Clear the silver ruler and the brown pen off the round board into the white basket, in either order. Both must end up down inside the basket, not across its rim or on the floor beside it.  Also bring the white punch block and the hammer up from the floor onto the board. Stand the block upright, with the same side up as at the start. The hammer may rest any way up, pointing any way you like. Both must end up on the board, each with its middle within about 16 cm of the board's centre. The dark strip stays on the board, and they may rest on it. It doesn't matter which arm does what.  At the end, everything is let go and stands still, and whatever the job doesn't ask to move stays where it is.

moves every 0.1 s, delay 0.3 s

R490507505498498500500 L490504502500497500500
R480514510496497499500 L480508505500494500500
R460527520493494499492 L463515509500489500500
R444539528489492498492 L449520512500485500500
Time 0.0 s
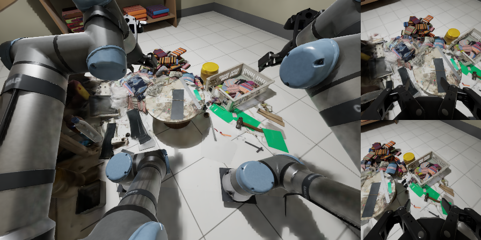C555 R590583366504586551600500492088 L455583374502588548600501495088

R430548535487490498487 L438524515500482500500
R421555540485488498487 L431526516500480500500
R415558542484487498485 L428528517500479500500
R412560543484487498490 L426529517500479500500
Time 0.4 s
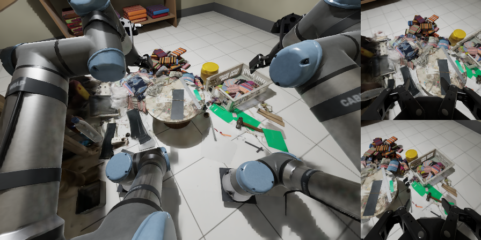C555 R584586369503588548600499495088 L450586375499588548600501501088

R411560544484486497486 L426529517500479500500
R410560544484486497489 L427529516500479500500
R410560544484486497486 L437525514500482500500
R410560544484486498489 L447521512500484500500
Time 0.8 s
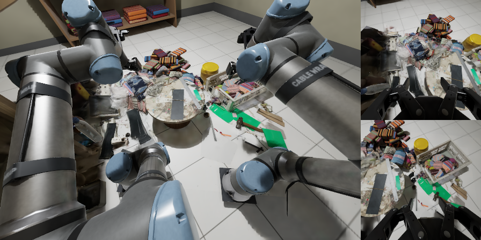C555 R566600379501593536600497505074 L433592379491588547598501517088

R410560544484487498486 L463515508500489500500
R410560544483487498489 L477509505500493500500
R412559543484487498487 L487505503500496500500
R415558542484487498490 L493503501
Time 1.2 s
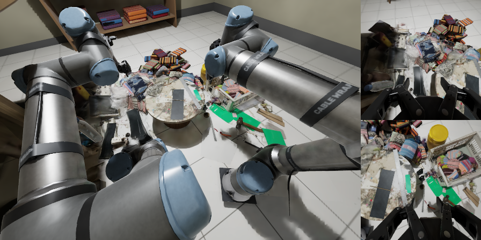C555 R542616391499598521598497519062 L416599383483588545594501534088

R428549535487489498490 L497501501
R441541529489491498493 L498501500
R460528520493494499495
R475517512495496499500
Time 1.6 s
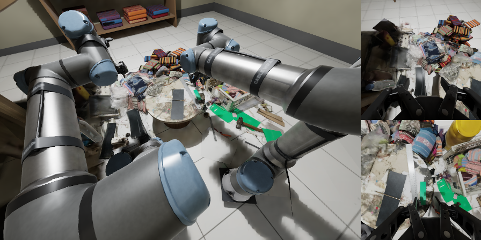C555 R521630402499600508596498530052 L412600384481588544592501538088

R486509507498498500500
R493504503
R496502502
R498501501
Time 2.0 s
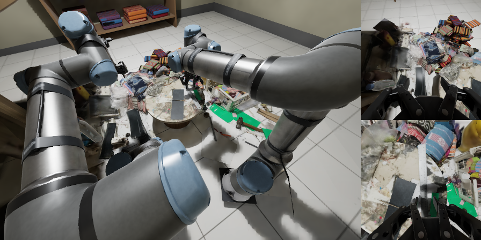C555 R510638407500600501594500535046 L411600384481588544592501539088

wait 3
R498503505500500500492
R498505509500500500492
R498511509500500500492
R499515508
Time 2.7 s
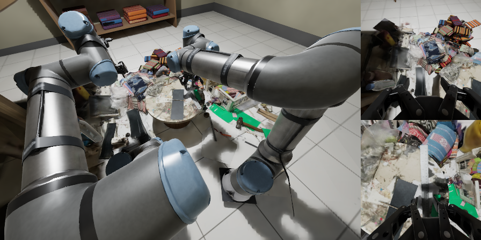C555 R509638408500600500593500536046 L411601384481588544592501539088

R500518505
R500520503
R501519501
R501516500
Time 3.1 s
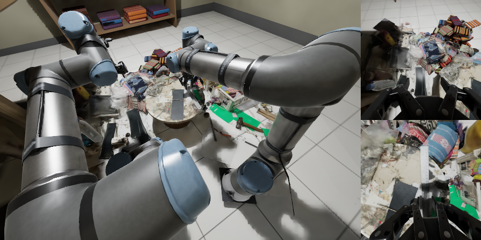C555 R508640410500600500593500536038 L411601384481588544592501539088

R502512500
R502509500
R502506500
R501504500
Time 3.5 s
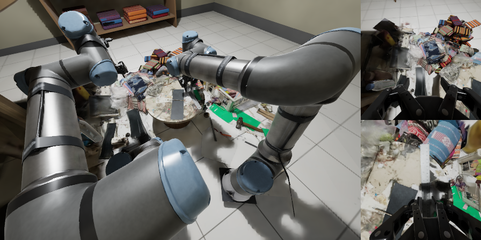C555 R508645410500600501593500536038 L411601384481588544592501539088

R501503500
R501503500
R501502500499500500462
R501502500499500500462
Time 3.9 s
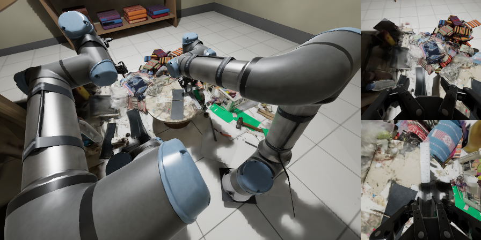C555 R508646410500600501593500536038 L411601384481588544592501539088

R501501500499500500462
hold
R501499499499500499469
R501498498499500499474
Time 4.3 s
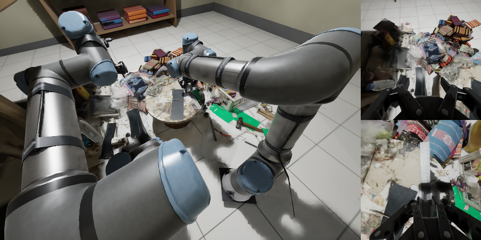C555 R508646410500600500593500536035 L411601384481588544592501539088

R501498498500500500474
R501498499500500500474
hold
hold
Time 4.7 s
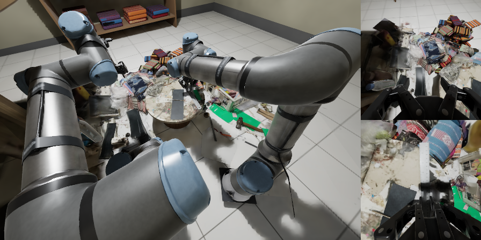C555 R508646410500600500593500536026 L411601384481588544592501539088

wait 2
R500494499
R500489499
R500481500
R499472501
R499472501
R499475501
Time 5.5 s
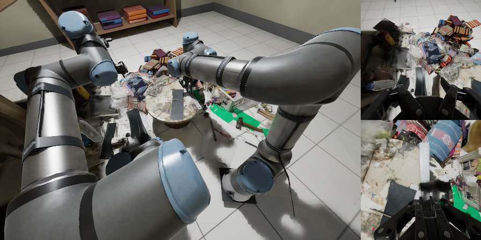C555 R509646410500600500593500536026 L411601384481588544592501539088

R499482501
R500488501
R500493500
R500496500
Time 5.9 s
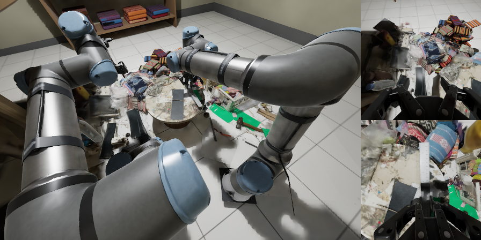C555 R509639410500600500593500536026 L411601384481588544592501539088

R499497500
R499498501
R499498501
R499498501
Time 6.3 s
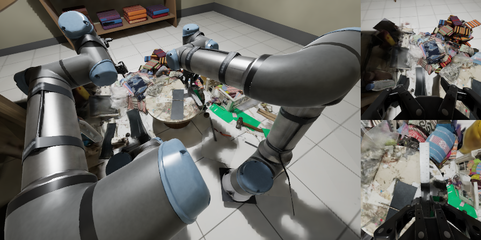C555 R509638410500600500593500536026 L411601384481588544592501539088

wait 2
R511499506500504500490
R523499512501508500490
R546499523501517499490
R566499533502524499490
R583498541502531499490
R593499546503535499490
R600499549503537499490
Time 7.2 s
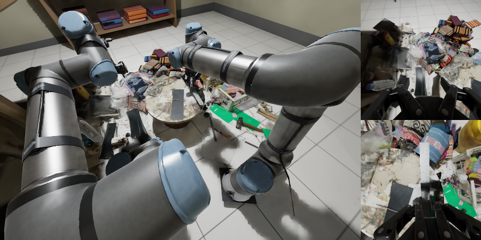C555 R512637411500600500595500532026 L411601384481588544592501539088

R603499550503538499490
R605499550503538499490
R605499551503538499490
R606499550503539499490
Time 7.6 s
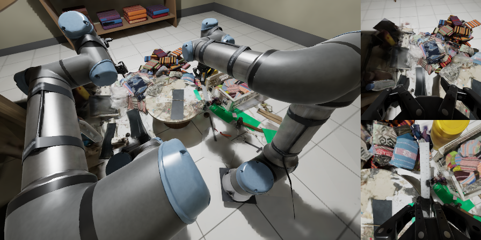C555 R534636423501600502600499503026 L411601384481588544592501539088

R606499550502539499490
R606499550502539499490
R606499550502539499490
R606501550502539499490
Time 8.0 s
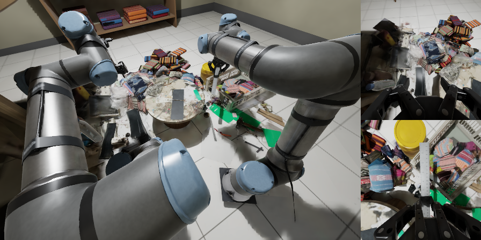C555 R559635435503600505596498471026 L411601384481588544592501539088

R607502550503539498490
R604513549503539498490
R602525548503539498490
R589548541502531499490
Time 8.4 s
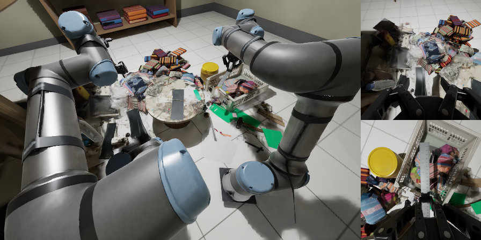C555 R584634447505600505581499442026 L411601384481588544592501539088

R578568535501523499490
R558587526501515500490
R541600518500508500490
R526602511500504500490
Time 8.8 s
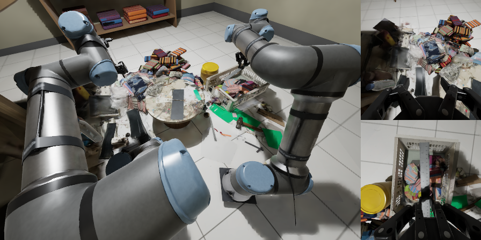C555 R606638457508600505562499422026 L411601384481588544592501539088

R515601505
R508584501
R504567499
R502546498500500500516
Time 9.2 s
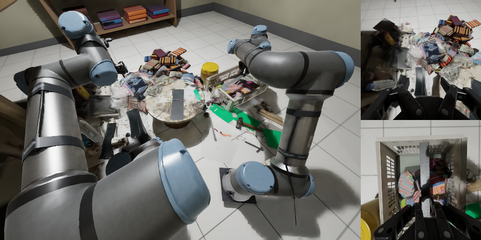C555 R620661464509599505552500415026 L411601384481588544592501539088

R501529498500500500516
R501518498500500500516
R501511498499500500516
R501507499499500500516
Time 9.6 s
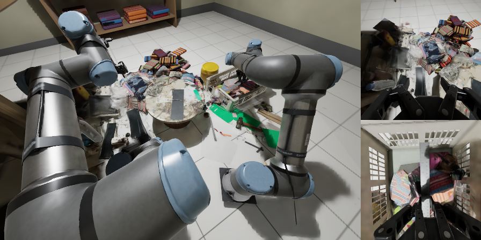C555 R621677465509599505552500415026 L411601384481588544592501539088

R501506498
R501504499
R501503499
R501503499
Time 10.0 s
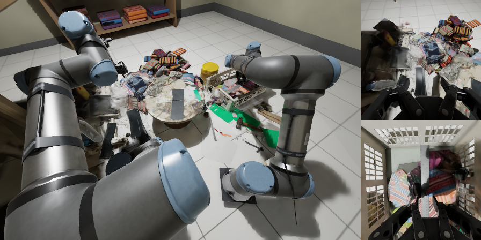C555 R621680464509599505552500415042 L411601384481588544592501539088

R501503499
R501503499
R501503499
R501503499
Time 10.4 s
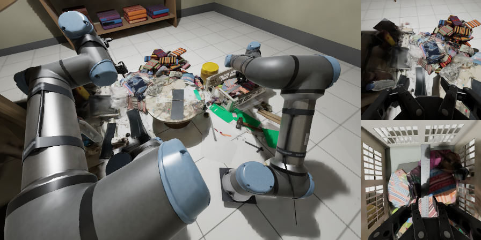C555 R621680464509599505552500415042 L411601384481588544592501539088

R501503499
R500502500
hold
hold
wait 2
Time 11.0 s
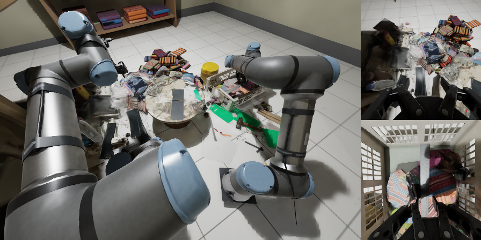C555 R621680464509599505552499415042 L411601384481588544592501539088

R500487500
R500476500
R497467498
R494460497
R477458488
R461458479
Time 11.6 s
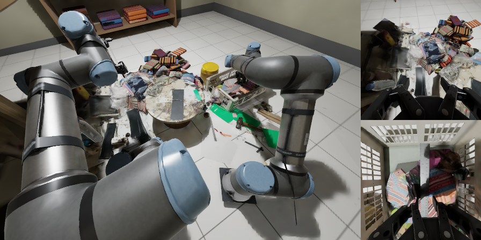C555 R621680464509600504552499415042 L411601384481588544592501539088

R442458468501501500500
R428460459500503500500
R418461453500506501500
R413462449500509501500
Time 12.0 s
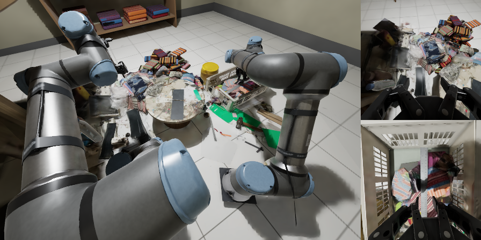C555 R618671463509599505552499415042 L411601384481588544592501539088

R410464447500511502500
R409465446500512502500
R408467445500513503494
R408467445500513503494
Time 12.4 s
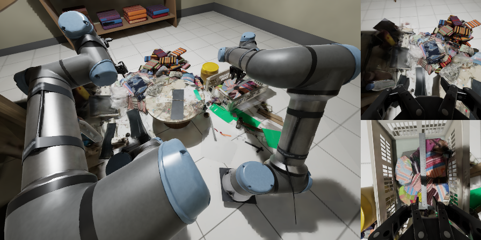C555 R598661452509600504548500412042 L411601384481588544592501539088

R407468444499513503493
R407469444499513502490
R407470444499513502494
R407470444499514502500
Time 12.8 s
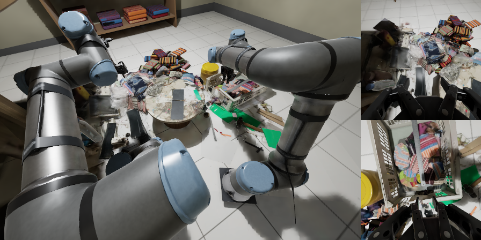C555 R576653439507600503539500408041 L411601384481588544592501539088

R407471444500514502500
R407471444500514503500
R407472444500514503500
R407473443499513503500
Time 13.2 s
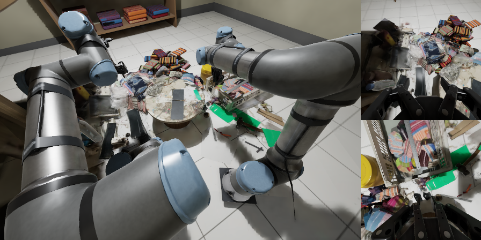C555 R554646427506600502528500404033 L411601384481588544592501539088

R407475443499513502495
R406477443499513502495
R406480443499514502494
R406482442499514502490
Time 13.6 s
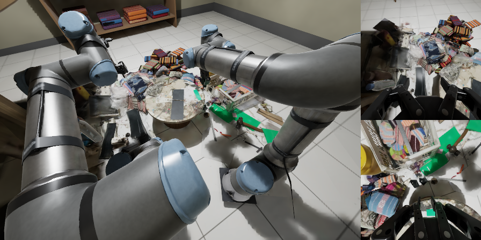C555 R531639414504600501517501401033 L411601384481588544592501539088

R408489444499513502500
R411494445500513502500
R428504456500511502500
R444513465500509502500
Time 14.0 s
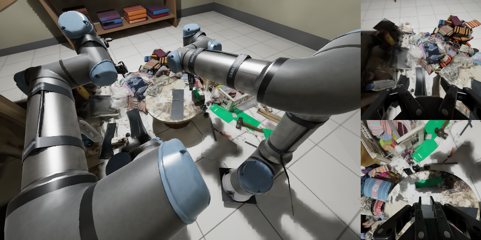C555 R508635401502600500505500400028 L411601384481588544592501539088

R464513477500506502500
R479512486500504501500
R489508492
R495504496
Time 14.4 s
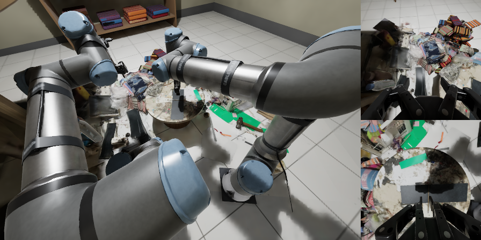C555 R490635390501600500496500400023 L411601384481588544592501539088

R497502497
R499501498
hold
hold
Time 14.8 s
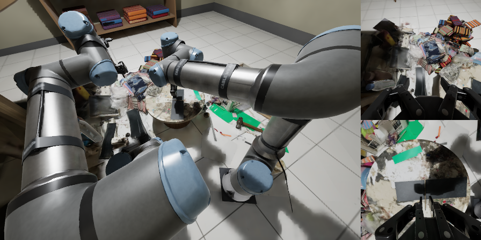C555 R486637388500600500493500400023 L411601384481588544592501539088

hold
R500509499
R500517499
R500521500
R500523500
R500519500
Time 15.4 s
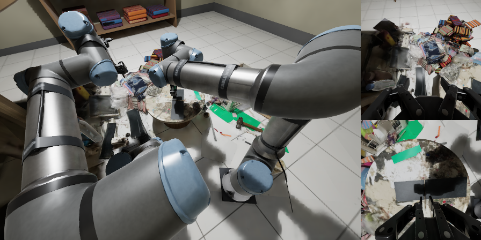C555 R486637388500600500493500400023 L411601384481588544592501539088

R500516500
R500511500
R500508500
R500506500
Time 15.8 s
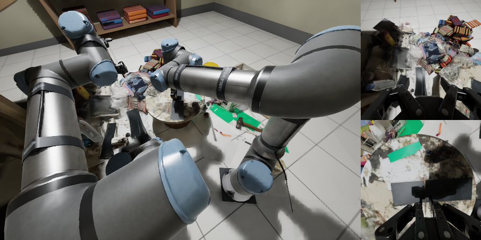C555 R486642388500600500493500400023 L411601384481588544592501539088

R500504500
R500503500500500500477
R500502500500500500477
R500502500500500500477
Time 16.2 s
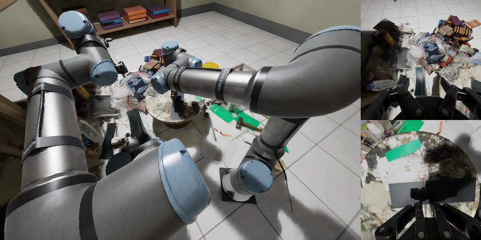C555 R486645388500600500493500400023 L411601384481588544592501539088

hold
R500501500500500500484
hold
R500495501
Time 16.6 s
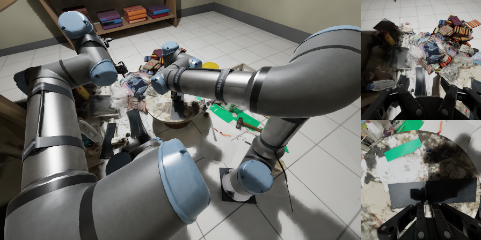C555 R486646387500600500493500400009 L411601384481588544592501539088

R500491501
R500481501
R500473501
R499471501
R500473501
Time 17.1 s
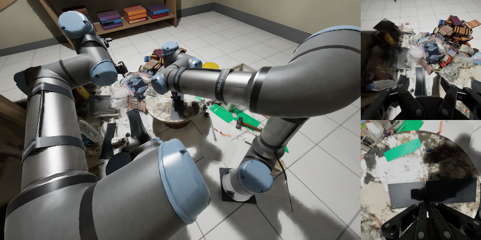C555 R486646387500600500493500400003 L411601384481588544592501539088

R500480500
R500486500
R500491500
R500494501
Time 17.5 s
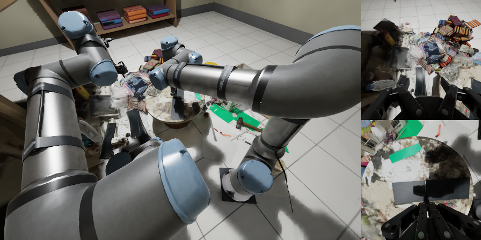C555 R486640387501600500493500400003 L411601384481588544592501539088

R499496501
R499497501
R499498501
hold
